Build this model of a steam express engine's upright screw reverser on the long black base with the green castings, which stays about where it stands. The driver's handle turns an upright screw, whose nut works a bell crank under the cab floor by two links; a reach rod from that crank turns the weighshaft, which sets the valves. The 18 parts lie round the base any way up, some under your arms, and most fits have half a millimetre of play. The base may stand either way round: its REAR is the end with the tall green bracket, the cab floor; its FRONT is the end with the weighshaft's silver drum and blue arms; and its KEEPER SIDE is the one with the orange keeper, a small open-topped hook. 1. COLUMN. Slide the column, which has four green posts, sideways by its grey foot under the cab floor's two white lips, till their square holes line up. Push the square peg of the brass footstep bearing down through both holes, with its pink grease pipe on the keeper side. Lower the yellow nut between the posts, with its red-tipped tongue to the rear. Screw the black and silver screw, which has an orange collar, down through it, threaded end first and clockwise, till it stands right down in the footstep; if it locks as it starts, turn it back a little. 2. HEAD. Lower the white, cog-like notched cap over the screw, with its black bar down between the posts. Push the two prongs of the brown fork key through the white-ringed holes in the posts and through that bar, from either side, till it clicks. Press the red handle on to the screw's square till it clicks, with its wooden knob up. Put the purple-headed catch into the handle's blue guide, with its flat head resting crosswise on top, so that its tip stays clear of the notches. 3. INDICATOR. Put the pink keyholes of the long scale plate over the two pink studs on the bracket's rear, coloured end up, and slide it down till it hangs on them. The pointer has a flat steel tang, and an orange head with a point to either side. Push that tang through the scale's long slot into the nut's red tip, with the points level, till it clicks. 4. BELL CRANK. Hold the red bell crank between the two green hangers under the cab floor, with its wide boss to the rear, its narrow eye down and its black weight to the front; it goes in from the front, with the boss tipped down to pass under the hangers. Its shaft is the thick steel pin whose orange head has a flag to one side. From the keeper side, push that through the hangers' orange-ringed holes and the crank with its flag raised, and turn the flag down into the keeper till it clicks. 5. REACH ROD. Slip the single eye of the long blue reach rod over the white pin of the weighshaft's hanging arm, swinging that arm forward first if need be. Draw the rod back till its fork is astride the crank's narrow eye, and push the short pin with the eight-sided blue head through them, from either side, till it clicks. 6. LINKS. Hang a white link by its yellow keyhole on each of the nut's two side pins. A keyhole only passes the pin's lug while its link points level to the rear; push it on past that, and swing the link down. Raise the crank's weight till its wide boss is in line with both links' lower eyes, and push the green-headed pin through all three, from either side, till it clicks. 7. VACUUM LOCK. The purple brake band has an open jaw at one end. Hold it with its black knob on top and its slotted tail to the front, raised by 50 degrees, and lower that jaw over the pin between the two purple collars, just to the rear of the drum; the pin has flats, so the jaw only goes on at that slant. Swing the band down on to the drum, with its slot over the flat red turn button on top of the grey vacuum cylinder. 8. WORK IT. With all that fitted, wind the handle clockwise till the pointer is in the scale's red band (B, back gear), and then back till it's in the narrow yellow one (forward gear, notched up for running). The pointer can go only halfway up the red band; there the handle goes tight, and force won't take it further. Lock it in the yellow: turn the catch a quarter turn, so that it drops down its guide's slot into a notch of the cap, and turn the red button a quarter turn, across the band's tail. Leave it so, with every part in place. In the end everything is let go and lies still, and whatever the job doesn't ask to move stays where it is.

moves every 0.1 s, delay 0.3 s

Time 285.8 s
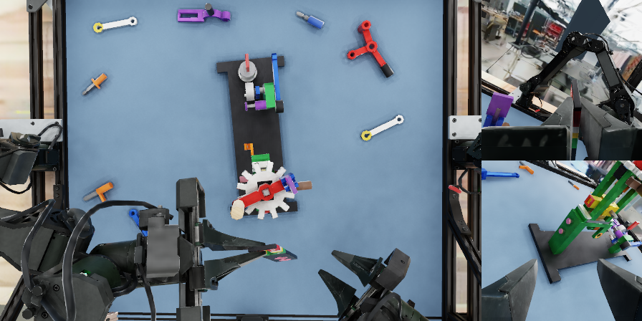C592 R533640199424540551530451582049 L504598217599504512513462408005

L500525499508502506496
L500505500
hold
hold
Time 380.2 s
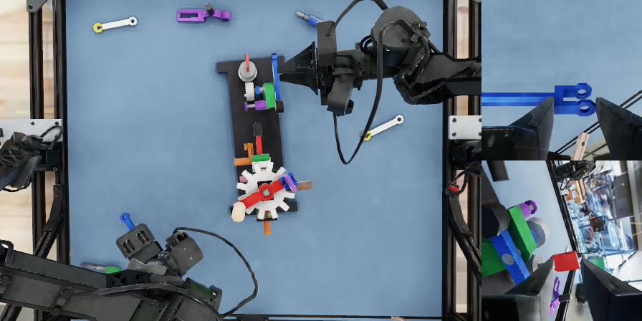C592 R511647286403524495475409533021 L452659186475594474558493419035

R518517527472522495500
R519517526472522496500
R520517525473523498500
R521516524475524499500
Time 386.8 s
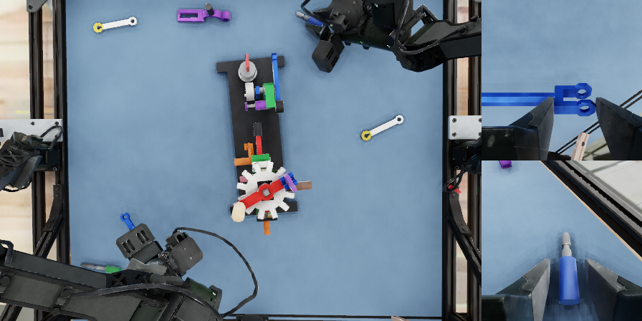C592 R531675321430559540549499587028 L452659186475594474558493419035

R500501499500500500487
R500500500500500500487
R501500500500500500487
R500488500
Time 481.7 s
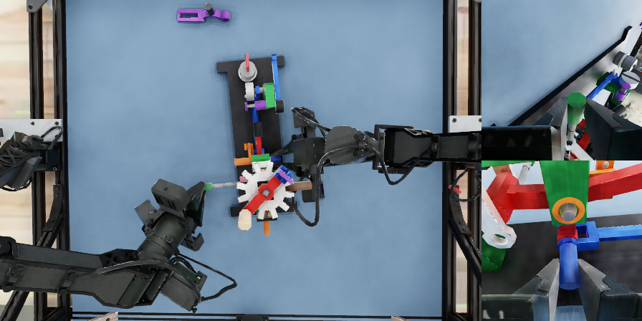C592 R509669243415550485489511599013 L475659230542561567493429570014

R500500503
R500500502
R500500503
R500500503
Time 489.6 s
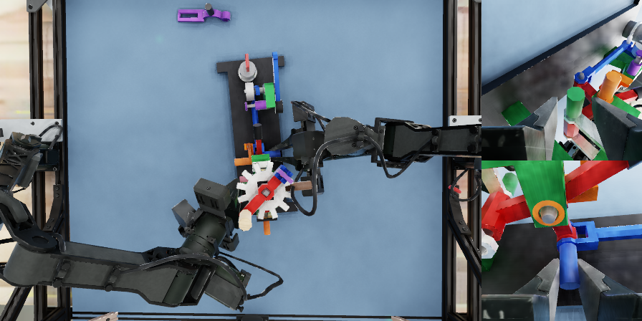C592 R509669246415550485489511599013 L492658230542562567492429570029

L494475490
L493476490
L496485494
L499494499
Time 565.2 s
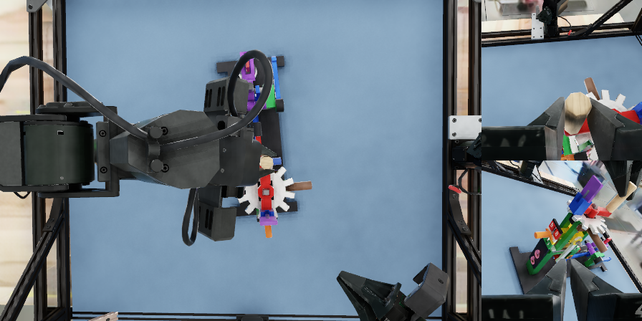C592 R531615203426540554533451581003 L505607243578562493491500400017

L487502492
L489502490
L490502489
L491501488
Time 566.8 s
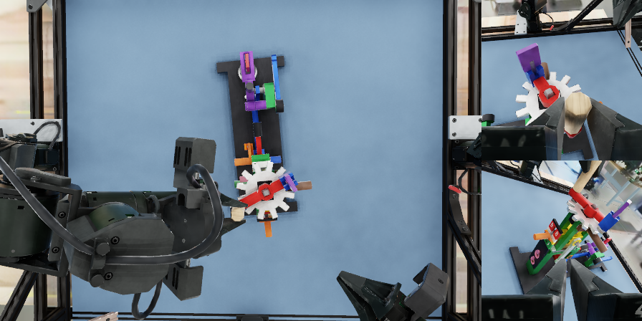C592 R531615203426540554533451581003 L497607225578562493490501400017

L512501492
L514500494
L514500496
L514500497
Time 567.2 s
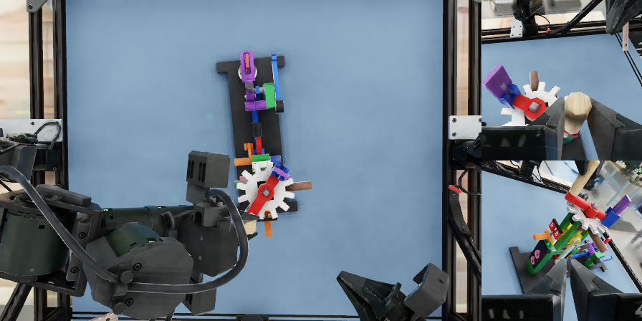C592 R531615203426540554533451581003 L501607222578562493490501400017

L514500499
L514501501
L514500502
L514500505
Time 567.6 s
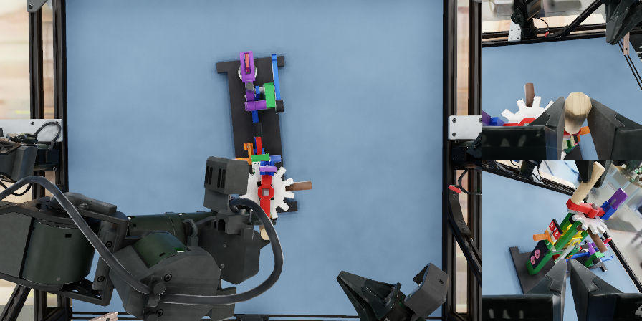C592 R531615203426540554533451581003 L506607220578562493490501400017

L513501506
L512499508
L511500509
L509501510
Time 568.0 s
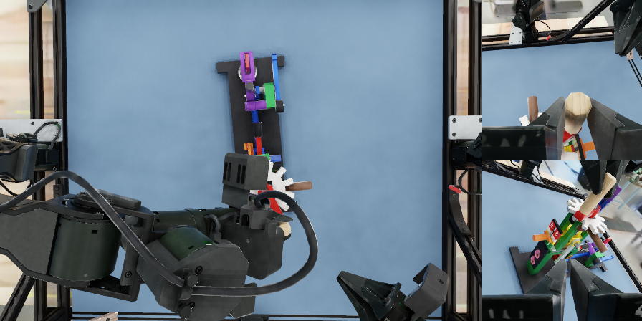C592 R531615203426540554533451581003 L513607222578562493491501400017

L507500510
L504501507
L503501507
L503500509
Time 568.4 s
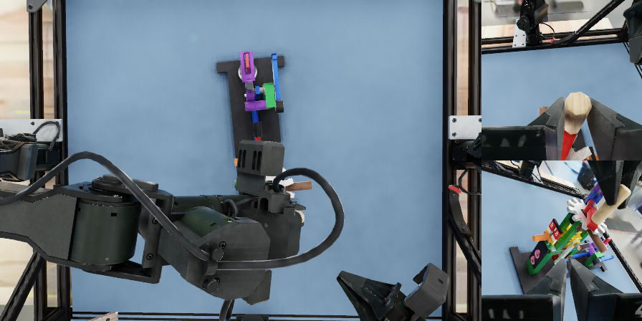C592 R531615203426540554533451581003 L517607226578562493491501400017

L503501509
L502501508
L500500507
L500501507
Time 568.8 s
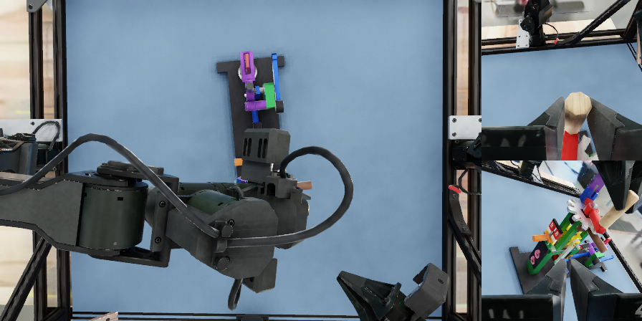C592 R531615203426540554533451581003 L518607230578562493491500400017

L500501506
L499501505
L499501505
L499501505
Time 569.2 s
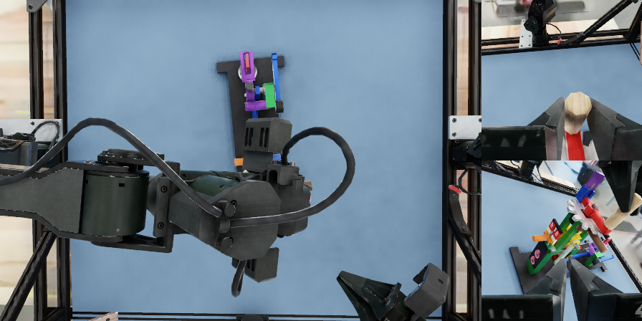C592 R531615203426540554533451581003 L518607232578562493491500400017

L499501504
L498501504
L498501504
L498500504
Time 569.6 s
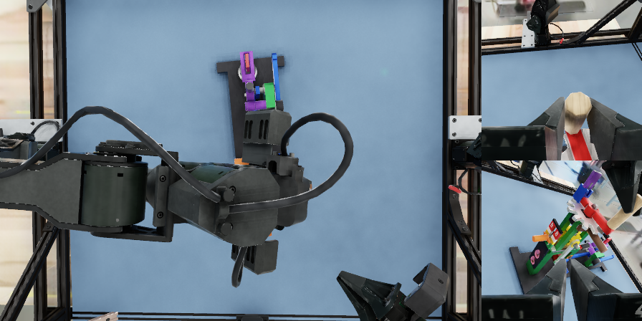C592 R531615203426540554533451581003 L518607234578562493491500400017

L498501504
L497501504
L497501504
L497501504
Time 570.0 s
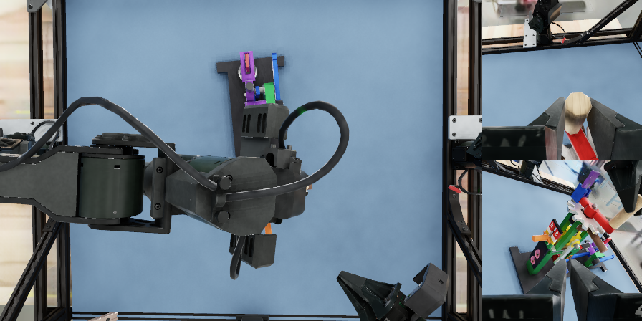C592 R531615203426540554533451581003 L518607236578562493491500400017

L498501503
L499500502
hold
hold
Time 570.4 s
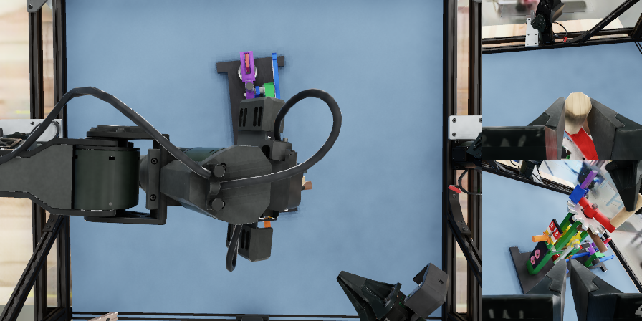C592 R531615203426540554533451581003 L517607238578562493491500400017

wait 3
L499500500500501500516
L499500500500501500516
L500501500500500500514
hold
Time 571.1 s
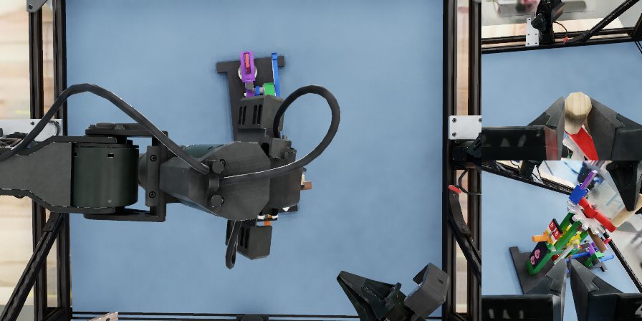C592 R531615203426540554533451581003 L516607238578562493491500400018

hold
hold
hold
L495496500
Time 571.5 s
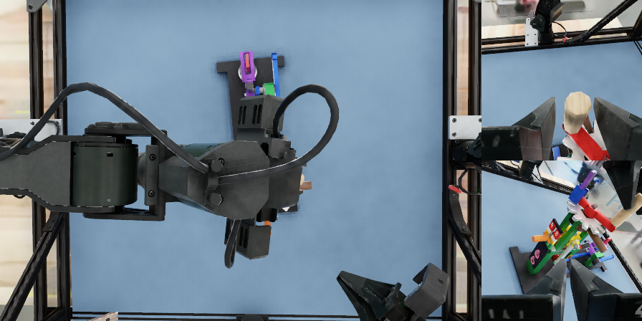C592 R531615203426540554533451581003 L516607238578562492490500401032

L490493501
L487486501
L486485501
L485479501
L483474502
L489482501
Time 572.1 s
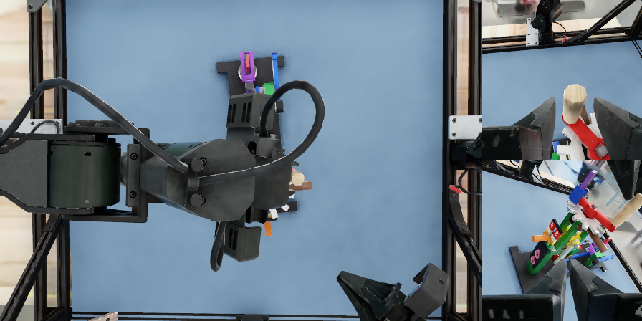C592 R531615203426540554533451581003 L512604239578562492490500400032

L496493501
hold
hold
hold
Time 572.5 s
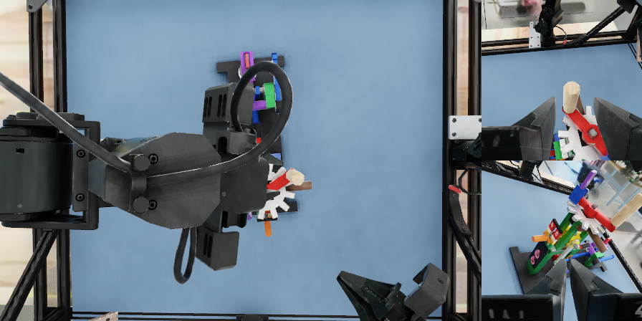C592 R531615203426540554533451581003 L507596239578562493490500400032

hold
R499499502
R496494505498501497500
R493487510495500495500
R490480514493499493500
R489475517492497492500
R488469518491495492500
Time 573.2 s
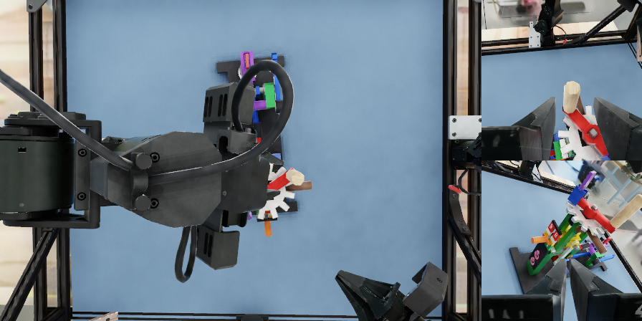C592 R530614204428543554532452582003 L507597239578562493490500400032

R489465520491493494500
R491462519491492497500
R493462519493491499500
R495465516495491501500
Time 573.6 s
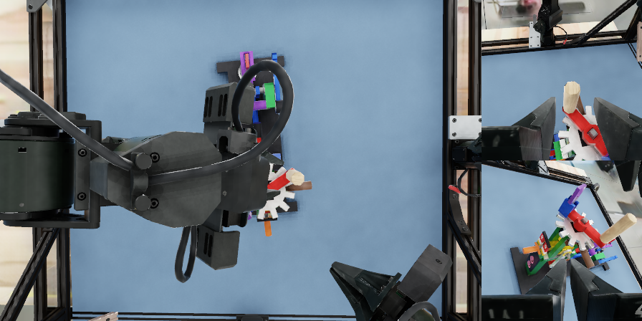C592 R526603211431557545523459588003 L507596239578562493490500400032

R498473513497493501500
R499484508498495501500
R500492503
hold
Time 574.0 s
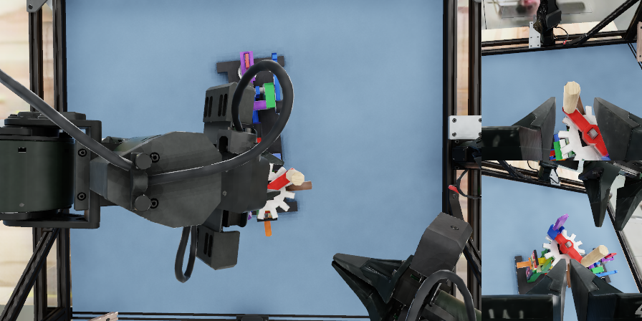C592 R523589218427561531512466593003 L507596239578562493490500400032

hold
hold
hold
L498501500500502501500
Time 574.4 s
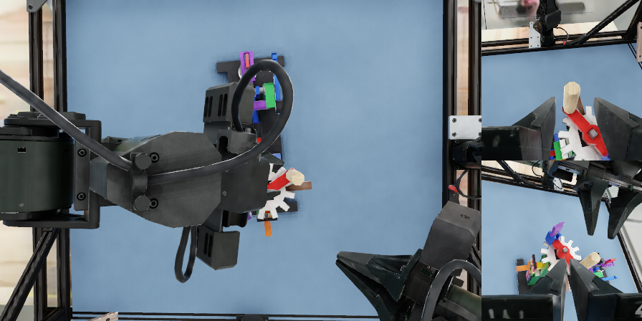C592 R522585219426561528509468594003 L507596239578562493490500400032

L492505499501510503500
L484508499502519504500
L477508498501526503500
L475505497500527502500
L477502496498523500500
L484499497498515499500
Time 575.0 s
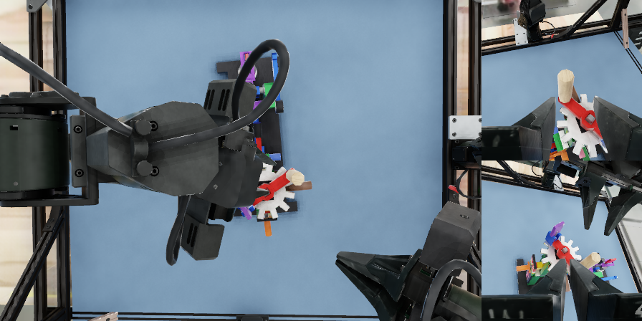C592 R522585219426561528509468594003 L503598239574565480473501404032

L493499499499506499500
hold
hold
hold
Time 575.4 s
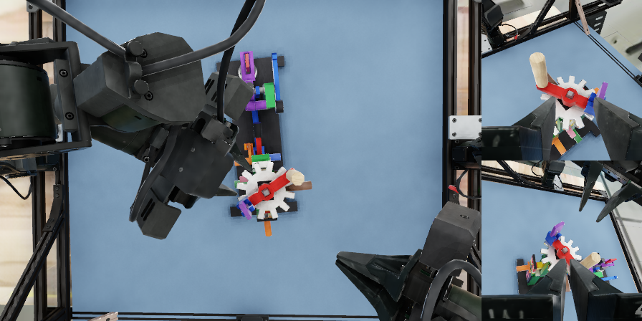C592 R522585219426561528509468594003 L496599238565564460448499415032

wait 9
L500502497499504500500
L499507491498513498500
L498511485496523495500
L497513482494527491500
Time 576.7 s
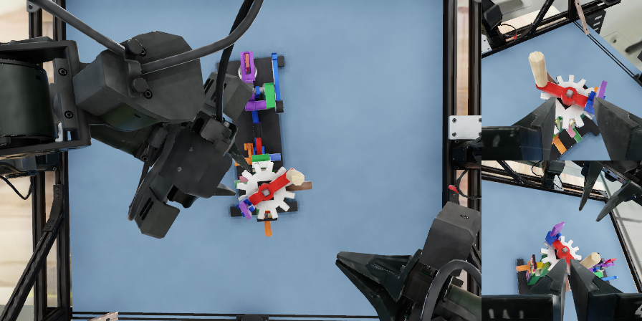C592 R522585219426561528509468594003 L496599238565564459447499415032

L496509484493524490500
L497505490494516493500
L499502497497507497500
hold
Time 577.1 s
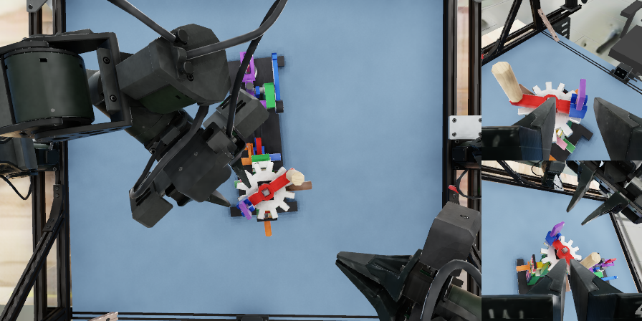C592 R522585219426561528509468594003 L495603232555556438425499434032

hold
hold
hold
L501501498500500500490
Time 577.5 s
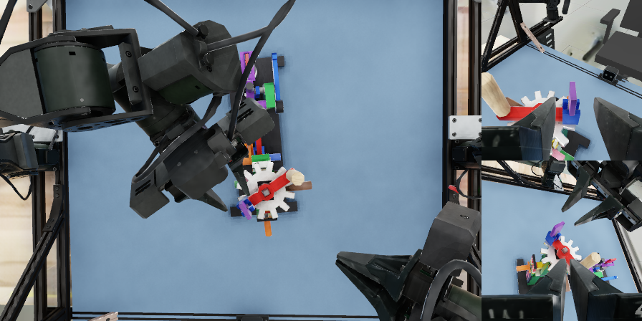C592 R522585219426561528509468594003 L494604230551551430419500442032

L502502497500500500490
L502503496500501500493
L502503497
L502503496
L503503496
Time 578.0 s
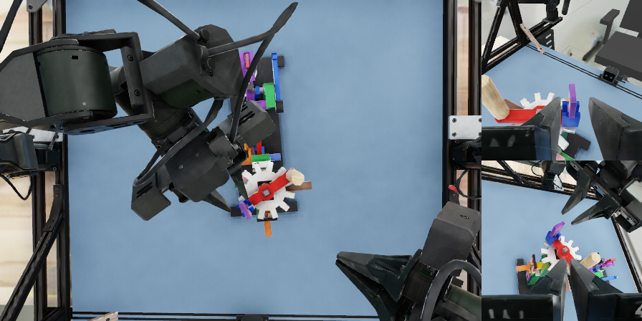C592 R522585219426561528509468594003 L495604230550550430419501442023

L502503497
L502503497
L502503497
L502503496
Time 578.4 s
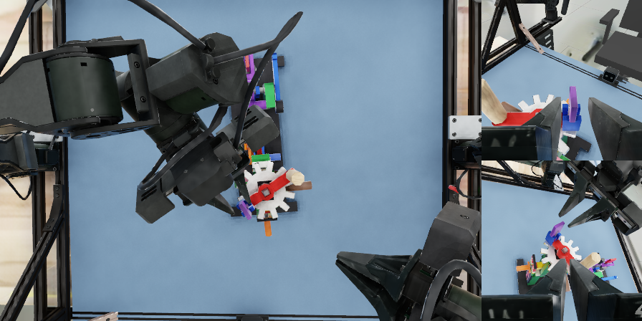C592 R522585219426561528509468594003 L495605228550550430418501442023

L502503497
L502503497
L502503497
L502503496
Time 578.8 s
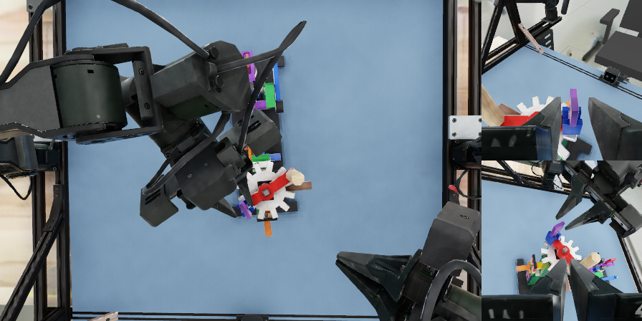C592 R522585219426561528509468594003 L496606227550550430418501442023

L503504497
L503503496
L503503496
L502503497
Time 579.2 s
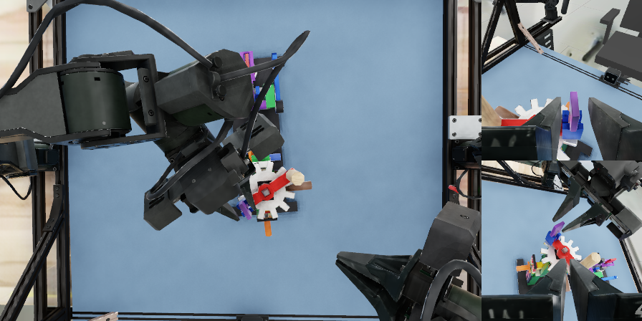C592 R522585219426561528509468594003 L497607226550550430418501442023

L501503498
L500501499
hold
hold
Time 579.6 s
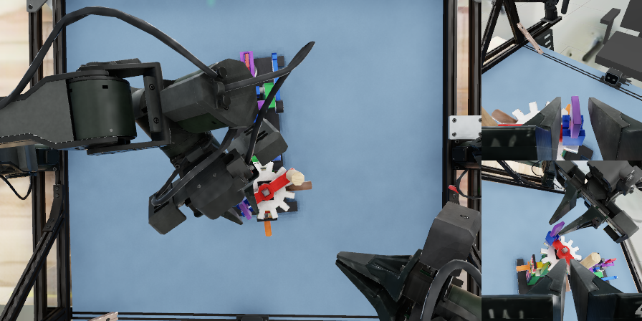C592 R522585219426561528509468594003 L498608225550550430418501442023

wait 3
L500500500501500500478
L500500499501500500478
L500500500500500500489
L500500500500500500495
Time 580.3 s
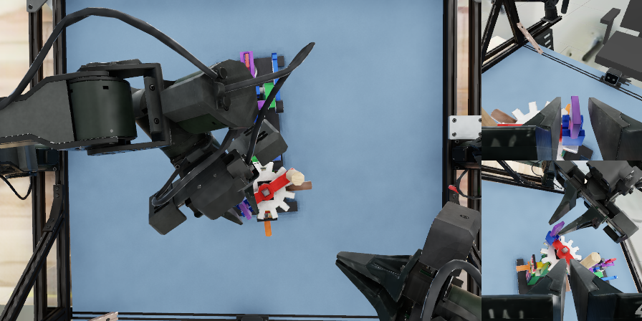C592 R522585219426561528509468594003 L498608225550551430418500442017

L500501500500500500495
L500500499500500500495
L500500500499495500495
L501500501499490500495
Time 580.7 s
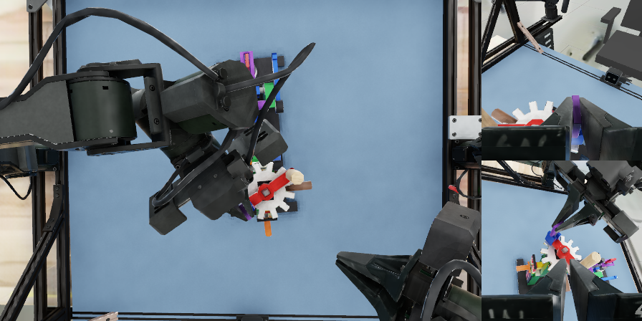C592 R522585219426561528509468594003 L498608225550551430418501442006

L501499501500484500495
L501499501500481500495
L502500502500480500495
L502501501499480500495
L502499502500480500495
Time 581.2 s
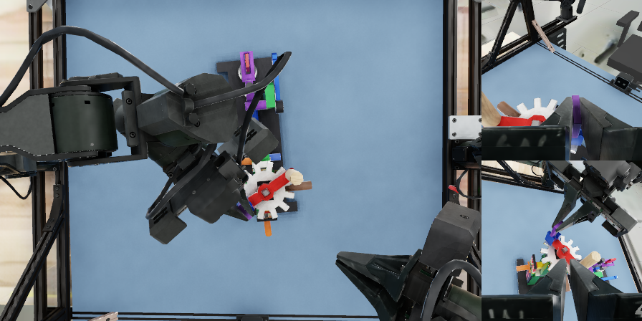C592 R522585219426561528509468594003 L498608225561551438428501430006

L501501503500480501495
L501500503500480500495
L501500502499480500495
L501501502499479500495
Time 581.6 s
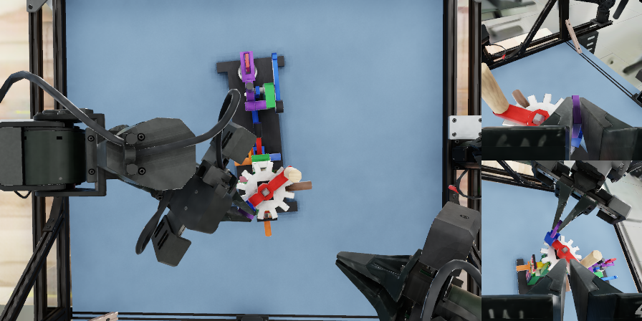C592 R522585219426561528509468594003 L499607225574550454447500415006

L501501503499479500495
L500501503500480500495
L500500503500480500495
L500500503499479500495
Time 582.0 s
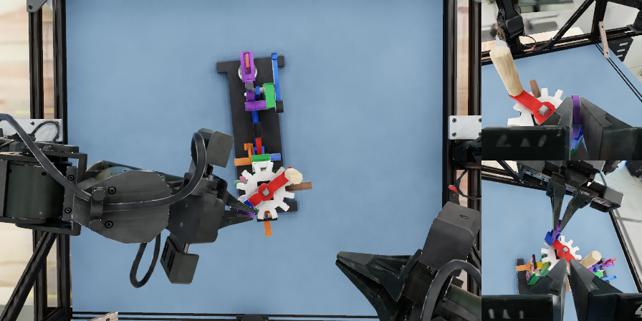C592 R522585219426561528509468594003 L499607226583550476472500404006

L500500503499479500495
L500500503500480501495
L500500503500480501495
L500500502500480500495
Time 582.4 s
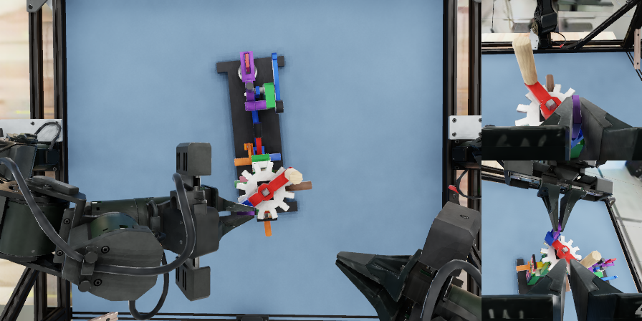C592 R522585219426561528509468594003 L499607226587550503503500400006

L500500502499480500495
L499500503499480500495
L499500503500480500495
L499500502500482500495
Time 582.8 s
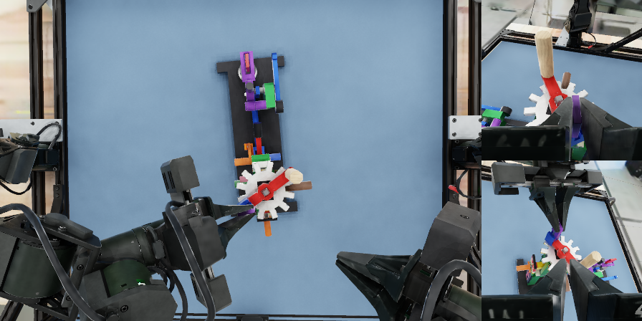C592 R522585219426561528509468594003 L499607227582550527530500405006

L499498501500485500495
L500499501500492499495
hold
hold
